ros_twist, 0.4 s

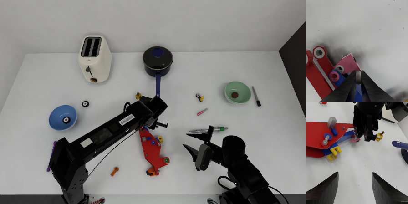R 222 -130 128, 51 74 -44, 82 -28 49, 42. L 325 27 57, 28 -3 -96, -30 -95 -6, 5. Camera 56 -1 805, 44 1 -90, 0 -100 -1

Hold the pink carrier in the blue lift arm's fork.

right_twist: {linear: {x: 0.000, y: 0.000, z: 0.000}, angular: {x: 0.00, y: 0.00, z: 0.00}}
right_gripper: {position: 0.042}
left_twist: {linear: {x: -0.008, y: 0.011, z: 0.002}, angular: {x: -0.20, y: -0.10, z: 0.01}}
left_gripper: {position: 0.000}
